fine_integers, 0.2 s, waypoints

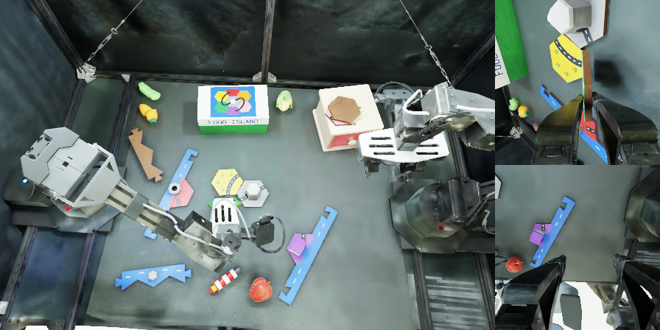R 3 -247 280, -1 -1 -100, 6 -100 1, 50. L -33 84 76, 65 3 -76, -75 -7 -65, 8. Camera -271 19 890, 41 1 -91, 5 -100 1
326,-24655,28001,31323,881,-183,5005,-3256,8398,7567,-18839,17281,-6673,770

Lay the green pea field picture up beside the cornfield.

326,-24655,28001,31312,895,-172,5066,-3180,8855,6245,-18742,17322,-6474,0
